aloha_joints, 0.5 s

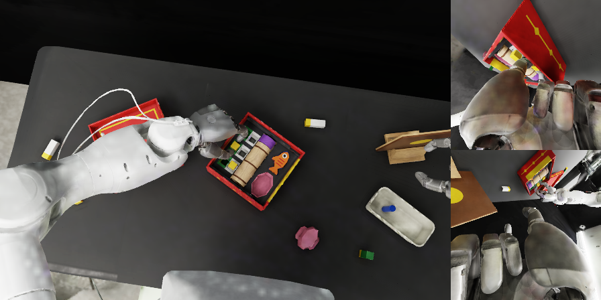R joints 125 -76 -58 93 -59 -14 21, 454 -332 238, 15 62 -77, -97 23 0, 47, tips -54 -66 198, -50 -123 198, -26 -77 96, -8 -80 90, 10 -87 79. L joints 83 -38 -23 76 -91 -11 6, 456 59 64, -10 -37 -92, 93 -35 4, 24, tips -46 79 193, -45 111 193, -25 79 99, -6 81 93, 14 87 84. Camera 257 46 1030, 19 3 -98, 18 -98 0
[1.440, -0.657, -0.407, 1.334, -1.592, -0.188, 0.107, 0.25, -0.046, 0.079, 0.193, -0.045, 0.111, 0.193, -0.025, 0.079, 0.099, -0.006, 0.081, 0.093, 0.014, 0.087, 0.084, 2.178, -1.331, -1.011, 1.618, -1.024, -0.238, 0.372, 0.49, -0.054, -0.066, 0.198, -0.050, -0.123, 0.198, -0.026, -0.077, 0.096, -0.008, -0.080, 0.090, 0.010, -0.087, 0.079]

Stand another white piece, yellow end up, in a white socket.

[1.464, -0.678, -0.404, 1.374, -1.590, -0.169, 0.093, 0.29, -0.046, 0.079, 0.193, -0.045, 0.111, 0.193, -0.025, 0.079, 0.099, -0.006, 0.081, 0.093, 0.014, 0.087, 0.084, 2.178, -1.331, -1.011, 1.618, -1.024, -0.238, 0.372, 0.51, -0.053, -0.067, 0.198, -0.050, -0.123, 0.198, -0.026, -0.077, 0.096, -0.008, -0.080, 0.090, 0.010, -0.087, 0.079]
